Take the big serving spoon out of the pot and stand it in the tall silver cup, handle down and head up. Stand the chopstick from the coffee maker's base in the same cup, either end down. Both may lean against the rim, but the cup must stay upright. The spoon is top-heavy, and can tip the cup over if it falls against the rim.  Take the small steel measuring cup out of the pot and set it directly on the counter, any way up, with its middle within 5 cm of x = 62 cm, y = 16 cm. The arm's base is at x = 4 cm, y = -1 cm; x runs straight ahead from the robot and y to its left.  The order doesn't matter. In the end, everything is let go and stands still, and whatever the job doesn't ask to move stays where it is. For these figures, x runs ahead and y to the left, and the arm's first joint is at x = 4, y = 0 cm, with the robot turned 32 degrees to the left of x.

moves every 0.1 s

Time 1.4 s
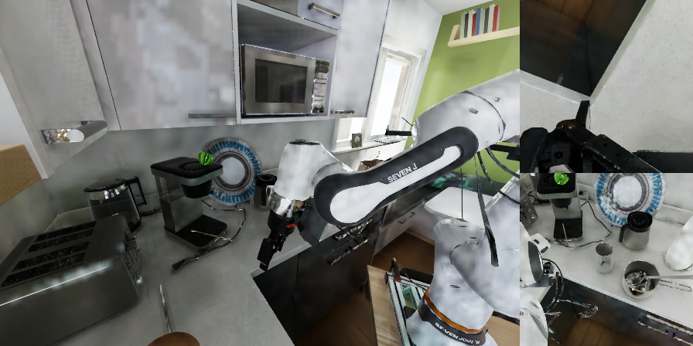C520 R508605347480598498450488414088e634506330

R495497509501499502460
R490495519502498504460
R483491531504496507460
R478489541506494508460
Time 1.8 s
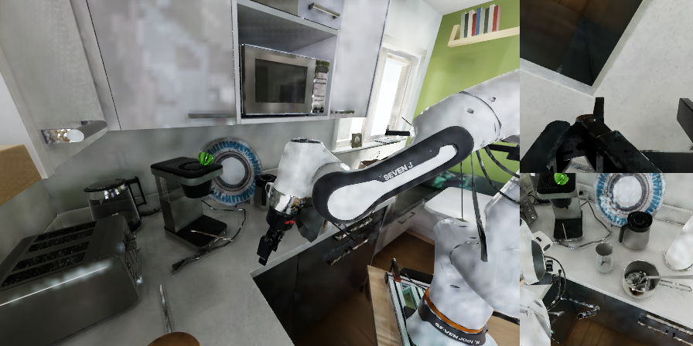C520 R505603351475597500452487413061e634506330

R481491537505495506466
R479491539506494506476
R477490540506494507486
R475489542507494508500
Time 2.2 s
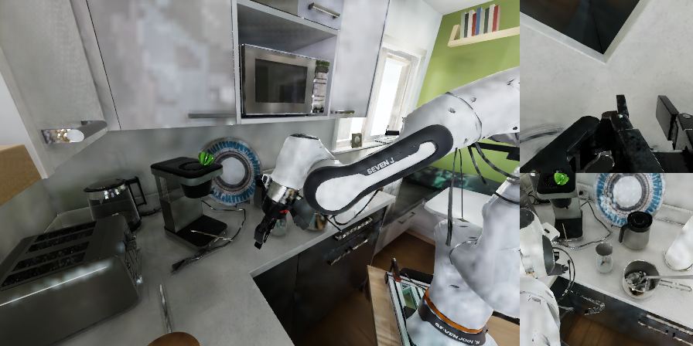C520 R500600362468595503456488411032e631506332

R474488545507493508500
R474488546507493509500
R474488546507493508500
R474488545507493508500
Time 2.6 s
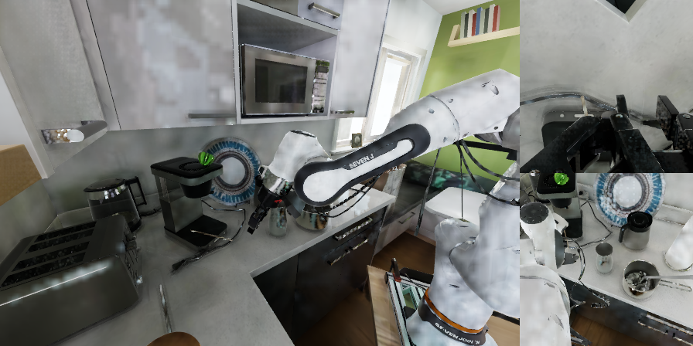C520 R493597375459591507462490408032e628506335

R473488544506493509500
R474489540505494509500
R479492530504495506500
R482493525503496505500
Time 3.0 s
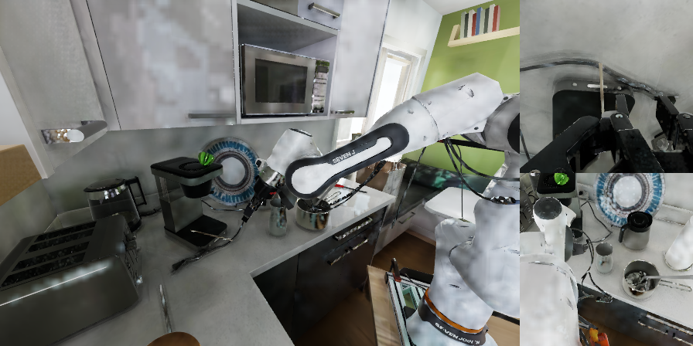C520 R487594386453587510467493406032e623507338

R483493522503496505500
R484493521502496505500
R486494520502497505500
R488495517502497504500
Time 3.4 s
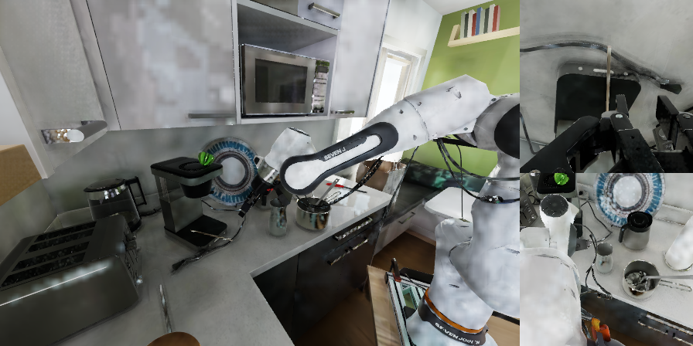C520 R484592391449585511470494405032e621507340

R489495515502497504500
R490496513501497503500
R491496512501498503500
R491496513501498503500
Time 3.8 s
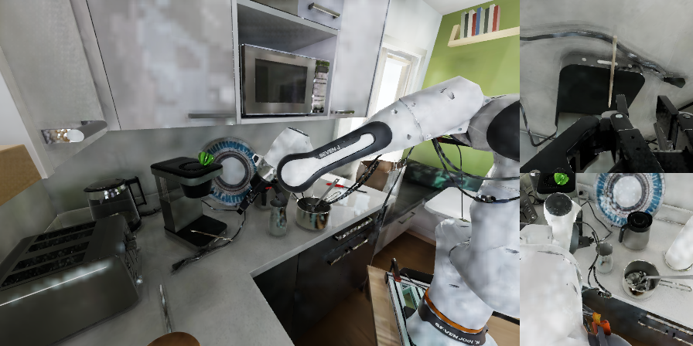C520 R482592394447584511472494404032e619508341

R492496512502498503500
R493497509501498502500
R495498507
R496498505
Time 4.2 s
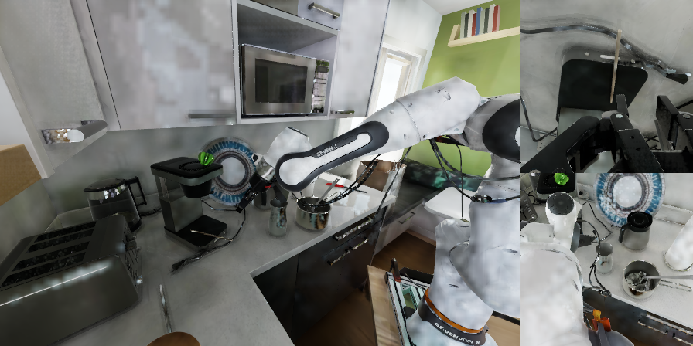C520 R481591395446583511473495404032e618508341

R496498505
R497499504
R497499504
R497499504
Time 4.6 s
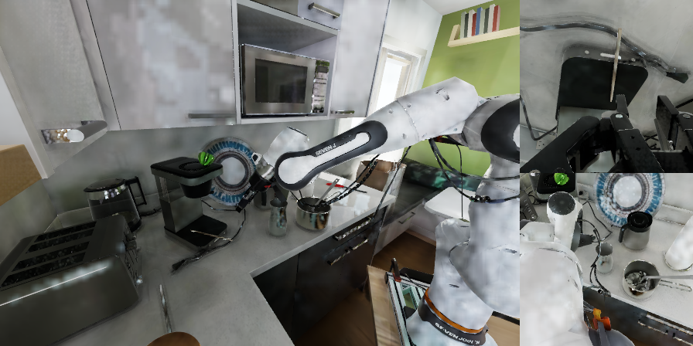C520 R481591396445583511473495404032e618508341

R498499503
hold
hold
hold
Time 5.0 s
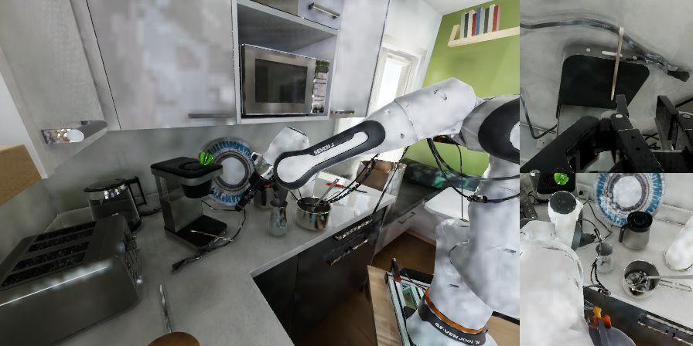C520 R480591397445583511474495404032e617508342

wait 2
R498510499501501500500
R497521500
R494535500502502500500
R494546499
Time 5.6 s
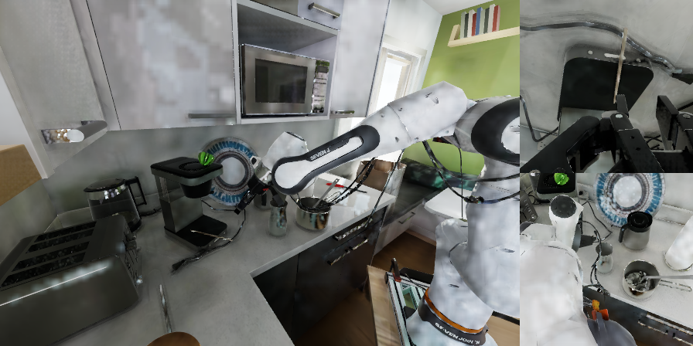C520 R479596398445582512473496404032e615509343

R495541498
R495541497502501500500
R494541497502501500500
R494541496503501500500
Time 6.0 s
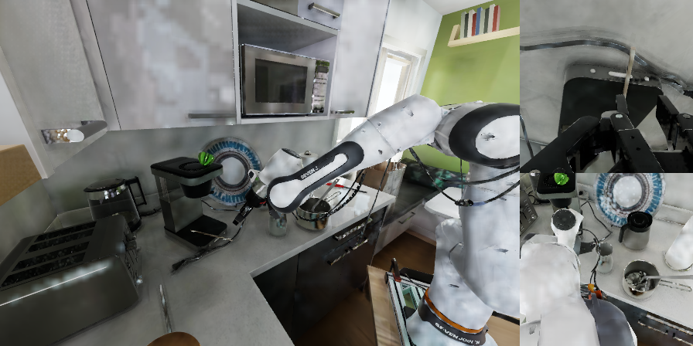C520 R477609398445582514471498404032e607512346

R491544497
R488544498502501500500
R487541499
R488529498
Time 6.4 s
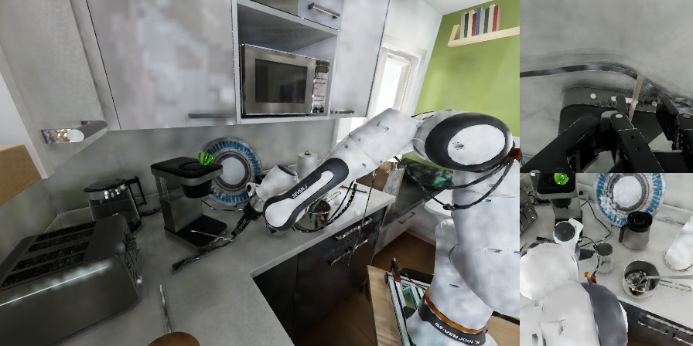C520 R474622399446582516471500404032e600516348

R485522499
R484517499
R484514500
R486513499
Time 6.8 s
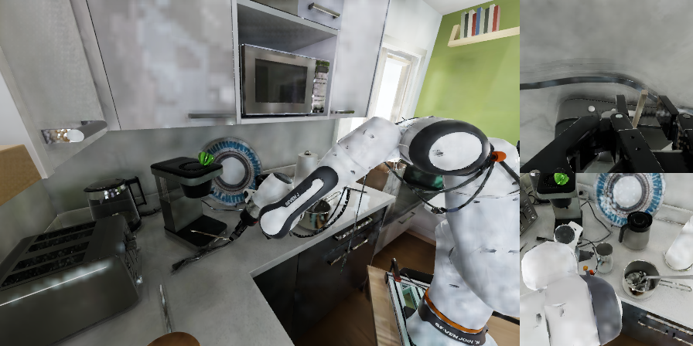C520 R471628400446582517470500404032e595519350

R487512499
R489510499
R490509499
R491508499
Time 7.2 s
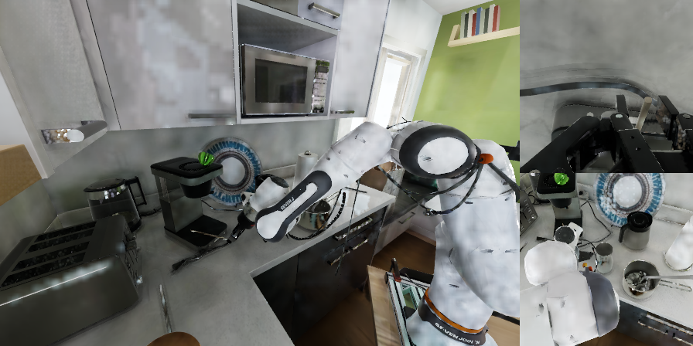C520 R469631400446582517470500405032e591521352

R491507499
R492506498
R494504498
R495502497
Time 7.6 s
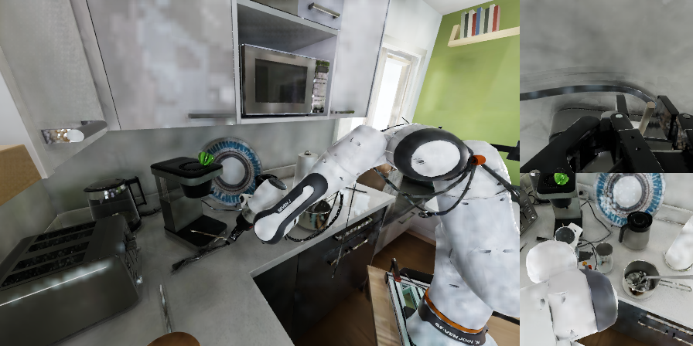C520 R467633401446582517470500405032e590523352

R497500497
R497499497
R498499497
R498499496
R499499497
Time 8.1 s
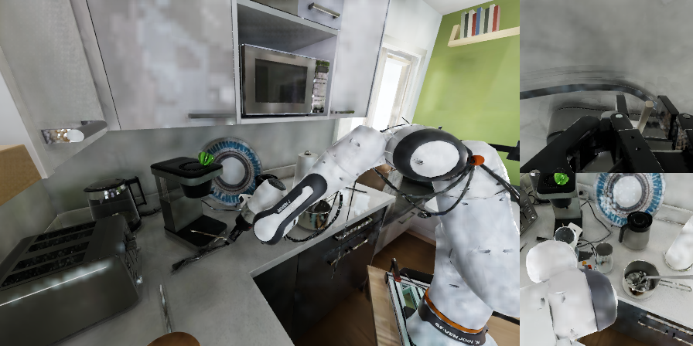C520 R467633400445582517470500404032e589523353

hold
hold
hold
hold
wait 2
